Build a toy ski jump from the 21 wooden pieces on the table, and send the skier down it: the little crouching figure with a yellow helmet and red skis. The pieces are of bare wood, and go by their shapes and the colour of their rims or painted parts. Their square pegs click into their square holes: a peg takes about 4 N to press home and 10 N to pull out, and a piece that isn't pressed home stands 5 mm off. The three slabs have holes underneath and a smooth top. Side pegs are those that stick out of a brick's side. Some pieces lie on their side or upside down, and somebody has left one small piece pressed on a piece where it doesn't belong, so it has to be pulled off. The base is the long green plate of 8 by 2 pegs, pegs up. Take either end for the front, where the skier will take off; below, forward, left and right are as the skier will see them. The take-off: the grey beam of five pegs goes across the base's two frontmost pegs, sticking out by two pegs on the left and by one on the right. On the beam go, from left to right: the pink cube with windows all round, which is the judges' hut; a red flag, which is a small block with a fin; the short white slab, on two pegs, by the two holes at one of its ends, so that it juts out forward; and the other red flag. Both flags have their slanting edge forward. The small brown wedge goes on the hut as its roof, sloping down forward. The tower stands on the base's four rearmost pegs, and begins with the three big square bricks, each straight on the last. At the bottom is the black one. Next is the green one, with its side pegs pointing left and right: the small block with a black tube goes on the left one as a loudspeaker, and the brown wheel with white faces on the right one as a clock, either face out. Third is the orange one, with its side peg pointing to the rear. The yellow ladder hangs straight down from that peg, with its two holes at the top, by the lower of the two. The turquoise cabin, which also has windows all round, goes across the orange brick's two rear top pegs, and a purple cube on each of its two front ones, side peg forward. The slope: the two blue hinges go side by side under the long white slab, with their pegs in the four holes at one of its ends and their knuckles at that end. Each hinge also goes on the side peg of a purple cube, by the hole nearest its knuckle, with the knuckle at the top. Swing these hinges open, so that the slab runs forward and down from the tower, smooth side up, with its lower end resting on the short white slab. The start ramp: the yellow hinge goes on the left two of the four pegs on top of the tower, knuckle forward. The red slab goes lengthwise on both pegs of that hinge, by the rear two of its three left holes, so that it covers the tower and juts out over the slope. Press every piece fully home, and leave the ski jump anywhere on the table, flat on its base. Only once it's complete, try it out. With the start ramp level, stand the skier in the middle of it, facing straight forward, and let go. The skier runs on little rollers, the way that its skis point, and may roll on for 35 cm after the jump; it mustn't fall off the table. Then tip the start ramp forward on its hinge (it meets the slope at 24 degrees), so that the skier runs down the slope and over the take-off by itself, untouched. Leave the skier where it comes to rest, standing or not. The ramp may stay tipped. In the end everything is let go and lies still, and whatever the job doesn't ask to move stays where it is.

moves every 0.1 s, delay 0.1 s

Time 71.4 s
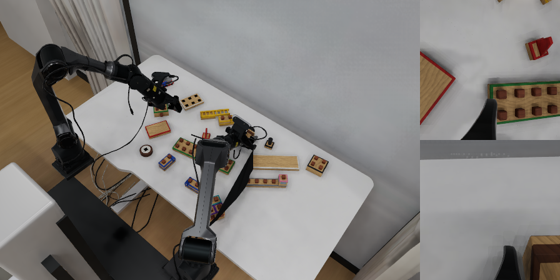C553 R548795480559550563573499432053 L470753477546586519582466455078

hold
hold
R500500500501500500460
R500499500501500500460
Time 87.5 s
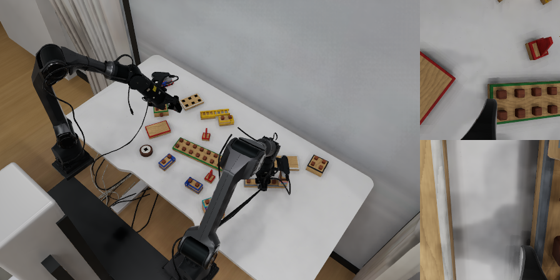C553 R554798422500600500498500400031 L470753477546586519582466454078

R500499501500500500470
R500500501500500500470
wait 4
R500494500
R500488500
R497476503500496500490
R493464507500491500490
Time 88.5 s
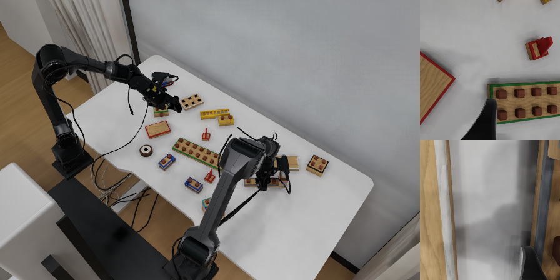C553 R553798422500600500498500400031 L470753477546586519582466454078

R482462516501479500490
R473465522501468499490
R465474525500460499490
R460479526500457499490
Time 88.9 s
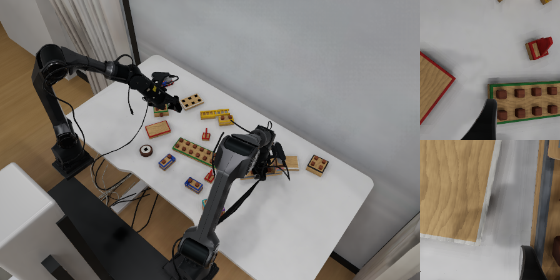C553 R547788428499600500522500402031 L470753477546586519582466454078

R459483525500455499490
R459484523500455499490
R461488520501458499490
R464492517501462499490
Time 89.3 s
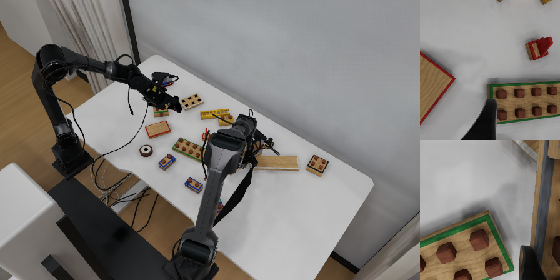C553 R533784436499600500566501425031 L470753477546586519582466454078

R473504512500471499490
R481514508500479499490
R491519504500488499490
R497518502500494500490
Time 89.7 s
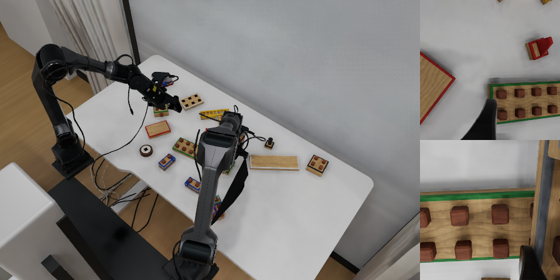C553 R522786440499600499587501450031 L470753477546586519582466454078

R502509502
R503503501
R503499502
R503498502
